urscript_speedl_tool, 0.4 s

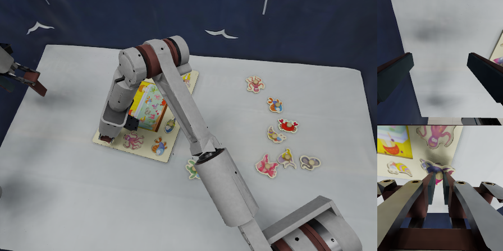R -233 527 217, -46 89 6, -15 -1 -99, 12. L -430 474 312, -1 100 1, 99 1 -16, 78. Camera 585, -5 91 40, 100 5 0

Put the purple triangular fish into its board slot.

speedl(in_tool([-0.018, 0.000, 0.045, -0.02, -0.01, 0.00]), a=5) # right
rq_move(255) # right
speedl(in_tool([0.000, 0.000, 0.000, 0.00, 0.00, 0.00]), a=5) # left
rq_move(0) # left
